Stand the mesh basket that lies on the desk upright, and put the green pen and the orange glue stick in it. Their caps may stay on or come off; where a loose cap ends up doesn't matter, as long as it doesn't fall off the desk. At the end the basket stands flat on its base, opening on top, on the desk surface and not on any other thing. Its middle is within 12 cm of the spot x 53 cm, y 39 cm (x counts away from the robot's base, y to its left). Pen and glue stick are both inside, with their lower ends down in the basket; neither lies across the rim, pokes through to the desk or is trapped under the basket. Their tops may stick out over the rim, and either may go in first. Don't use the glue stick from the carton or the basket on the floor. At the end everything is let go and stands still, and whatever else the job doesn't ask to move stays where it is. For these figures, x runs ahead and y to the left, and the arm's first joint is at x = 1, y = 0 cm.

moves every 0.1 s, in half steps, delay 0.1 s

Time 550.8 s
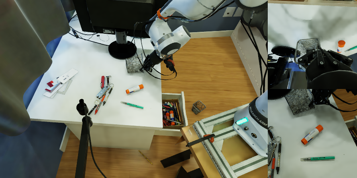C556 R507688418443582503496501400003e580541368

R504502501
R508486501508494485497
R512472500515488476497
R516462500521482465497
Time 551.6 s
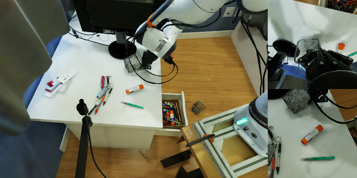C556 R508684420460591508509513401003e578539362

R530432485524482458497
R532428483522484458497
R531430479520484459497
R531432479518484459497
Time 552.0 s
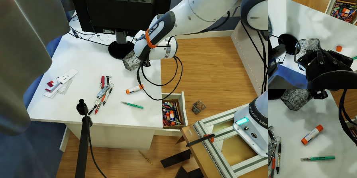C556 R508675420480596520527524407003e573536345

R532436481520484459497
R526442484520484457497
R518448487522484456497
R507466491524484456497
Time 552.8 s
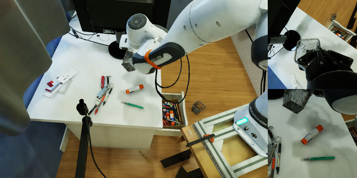C556 R507663414509593537556525421003e570537320

R481516511534484455497
R482512513532486457497
R484506515531488461497
R486500516527490468497
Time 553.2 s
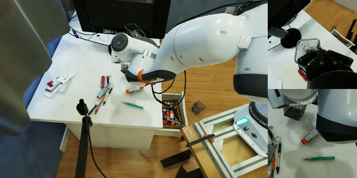C556 R503667411524583551571520433003e563550312

R493492519523496478497
R496486517521498481497
R498484514519498481497
R496482511521496479497
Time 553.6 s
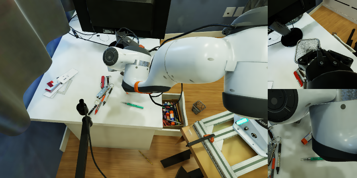C556 R500670412529575559578517440003e559558308

R495484507521496479497
R497484509518498483497
R501484510515502490497
R506482513511504494497
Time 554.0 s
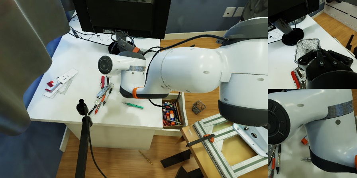C556 R498670411533570564582513444003e558562306

R510480515510506497497
R512478514510506497497
R512478512510506497497
R512480512510506497497
R512480512510506497497
R512480512508506499497
R512480510508506499497
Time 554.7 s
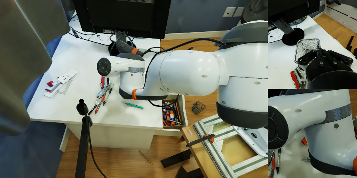C556 R498670411533569565582512445003e557563306

R512480510508506499497
R512480510508506499497
R512480510508506499497
R512480510508506499497
R509484509508506499497
R507488503
R504494499
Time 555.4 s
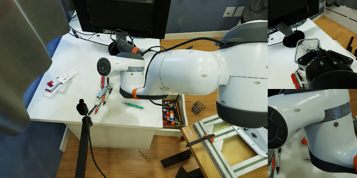C556 R499668413535566566581514444003e557563306

R502496498
R502498498
R502498498
R502498498
R502498498
hold
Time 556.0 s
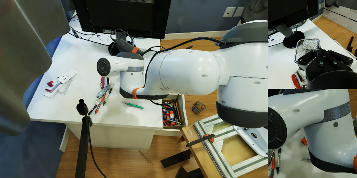C556 R499668413535566567581514443003e557563306

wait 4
R500512498
R499524496
R499534494
R497542496
R498544500
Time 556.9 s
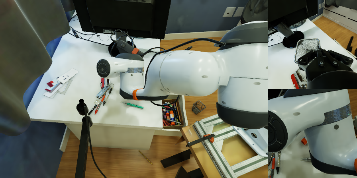C556 R499669412536565567581514443003e557564306

R495544505
R493540507
R489538510
R489530510498498502536
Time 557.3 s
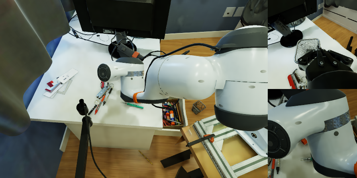C556 R500673411537565567581514442003e557566305

R489524510498498502536
R491520507496498503534
R491520507496498503524
R493520505496498503515
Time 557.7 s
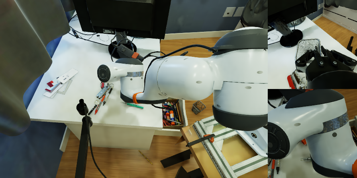C556 R500674411537565567581514443029e556567306

R493520505496498503505
R493520505
R493520505
R493520505
R495518505
